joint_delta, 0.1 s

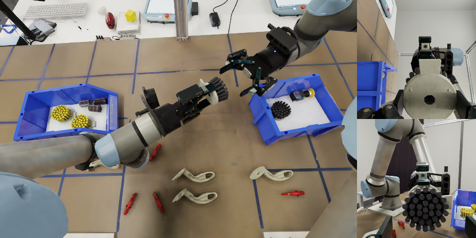R joints 79 -52 71 -20 -41 -180, 518 -136 272, -50 87 0, 87 50 0, 90. L joints -103 -123 -123 65 43 -89, 484 -81 274, 49 -87 0, 0 0 100, 67. Camera 227 -10 687, 41 4 -91, -2 -100 -6

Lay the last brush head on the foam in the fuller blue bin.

R527474542483527500499 L500501499501500499460
